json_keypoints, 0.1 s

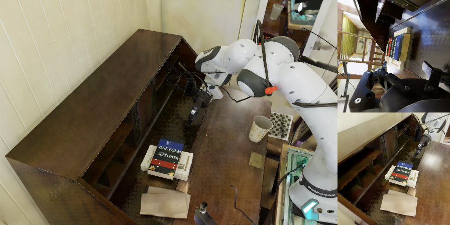R 539 -128 71, 16 94 -31, 21 -34 -92, 88. Camera 315 693 901, 27 -69 -67, -93 -37 0
{"arm": {"points": [520.3, -240.1, 108.2, 527.8, -109.3, 120.8, 550.3, -145.9, 21.3]}}

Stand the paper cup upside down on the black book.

{"arm": {"points": [476.7, -257.8, 125.2, 486.0, -127.4, 141.1, 521.6, -163.4, 45.2]}}
